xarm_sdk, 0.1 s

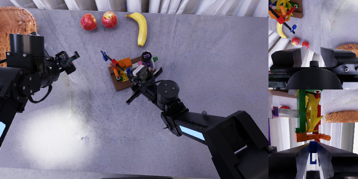R 436 4 149, 71 66 -23, -68 73 0, 14. L 416 204 259, 56 -3 -83, -35 89 -27, 38. Camera 156 -5 766, 34 -1 -94, -3 -100 0
right.set_servo_cartesian([436.2, 3.6, 149.0, -179.1, 76.6, -136.1])
right.set_gripper_position(141)
left.set_servo_cartesian([416.2, 204.4, 259.3, -161.8, 29.1, -149.4])
left.set_gripper_position(387)

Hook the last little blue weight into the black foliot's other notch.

right.set_servo_cartesian([436.5, 2.6, 149.3, -179.5, 76.6, -137.1])
right.set_gripper_position(0)
left.set_servo_cartesian([375.2, 241.1, 271.5, -157.3, 41.7, -157.1])
left.set_gripper_position(397)
